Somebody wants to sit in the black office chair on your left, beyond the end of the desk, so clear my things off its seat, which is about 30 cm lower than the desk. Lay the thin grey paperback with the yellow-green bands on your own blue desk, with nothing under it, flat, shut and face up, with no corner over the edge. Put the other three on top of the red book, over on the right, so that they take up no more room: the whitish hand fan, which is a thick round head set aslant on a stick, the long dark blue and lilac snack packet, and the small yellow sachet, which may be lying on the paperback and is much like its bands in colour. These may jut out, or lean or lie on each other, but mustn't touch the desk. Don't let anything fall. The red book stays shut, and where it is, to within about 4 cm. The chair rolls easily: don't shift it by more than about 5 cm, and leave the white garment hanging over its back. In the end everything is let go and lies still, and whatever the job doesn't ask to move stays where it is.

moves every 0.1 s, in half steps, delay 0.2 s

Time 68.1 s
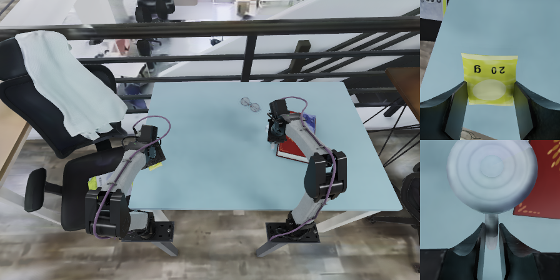C557 R572716387512590543598496482016 L433721363479587544589499545056

R548458526515506506490 L557502490498482502490
R546464526513506506490 L560494496500480502490
R540468525511504507490 L556492498503482504490
R538478527511504507490 L562494495503482504490
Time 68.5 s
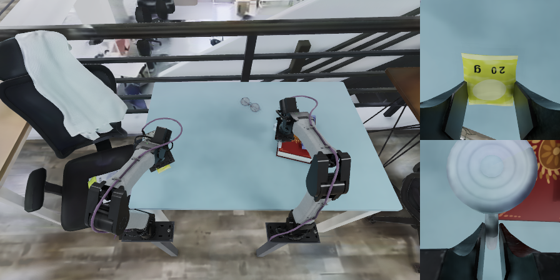C557 R581715388514589543597496476016 L444723362478588542588500547056

R532490526511502507490 L562496493503480504490
R528496524511500507490 L564496495503482504490
R526502527513500506490 L566506495503482504490
R522510525513500506490 L562516493503482506490
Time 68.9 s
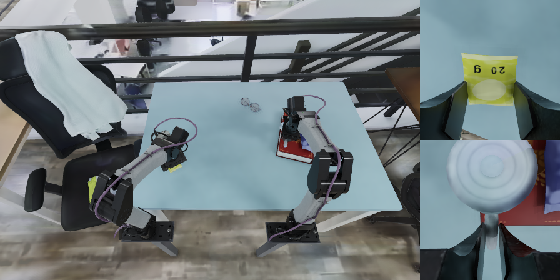C557 R588716390516589542596496471016 L457724362478588542587499549056

R515514520511498507490 L555520492501482506490
R508520515509496505490 L540528494503484506490
R506518513509496505490 L524528497503484506490
R504514514509496507490 L516526498505488503490
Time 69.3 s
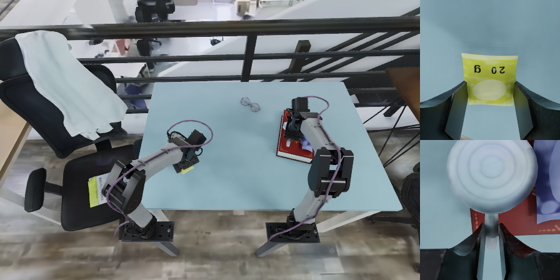C557 R592719392517589543595497469016 L469729361476589540585500552056

R504508514511496507490 L514522502507490503490
R502506514511496507490 L511520505507492503490
R500504514509496505490 L504520501507492503490
R500502514509496505490 L500520500505494503490
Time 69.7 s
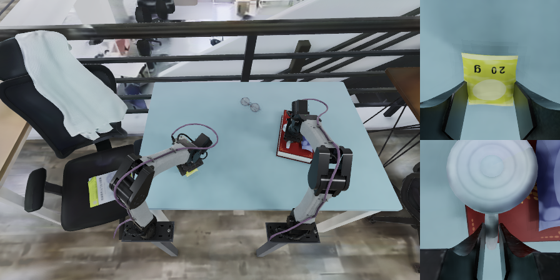C557 R592723392517589543595497469016 L472733361474589539584501554056

R500504512509496505490 L497520496505494505490
R499502510509496505490 L497524492503496506490
R499502510509496507490 L495526491501496508490
R501502510509496507490 L495526491501496508490
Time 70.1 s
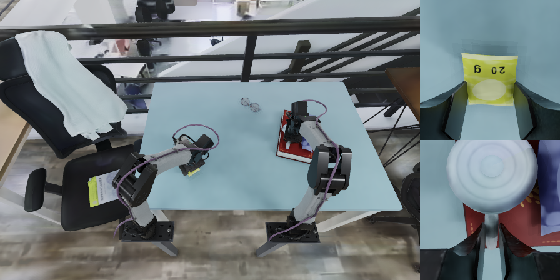C557 R592725392517589543595497469016 L473736362475588540583499555056

R501500510509496507490 L493518493501496508490
R499496508509496505490 L491512491501496506490
R497494508507496505490 L489508492503496506490
R497494507507496505490 L487506492503496506490
